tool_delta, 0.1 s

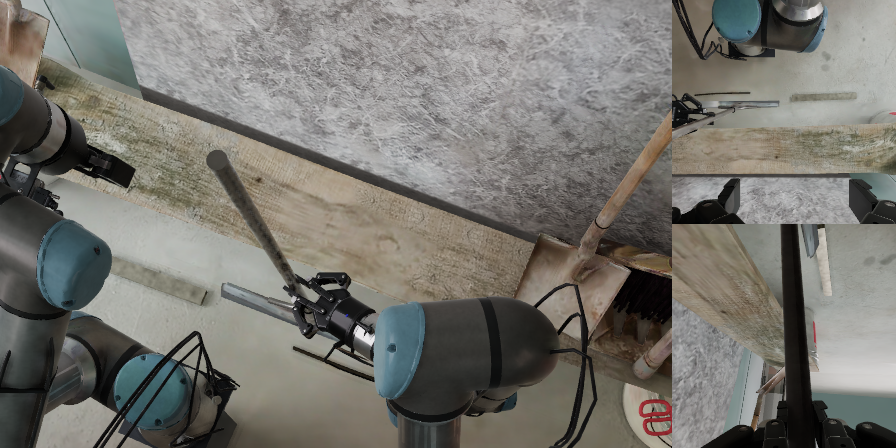R -75 1414 412, -73 36 57, -58 11 -81, 23. L -321 966 444, 7 98 20, -93 -1 38, 87. Camera 1994, 0 94 35, 100 0 0

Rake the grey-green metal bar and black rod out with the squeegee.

R386469484499501507477 L500500500
